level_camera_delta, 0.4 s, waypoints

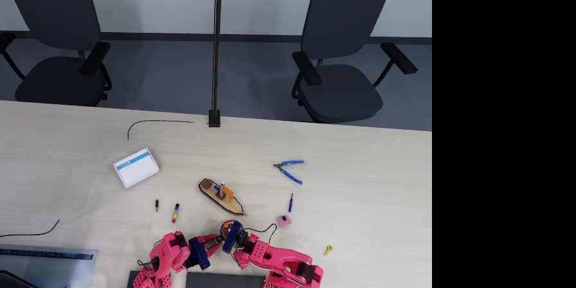R 103 844 150, 3 100 0, 87 -2 49, 11. L 25 860 217, 79 43 44, 48 0 -88, 19. Camera 878, 2 82 57, 100 -3 0

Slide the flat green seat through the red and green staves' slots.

R494498511500500500489 L500500500500500500481
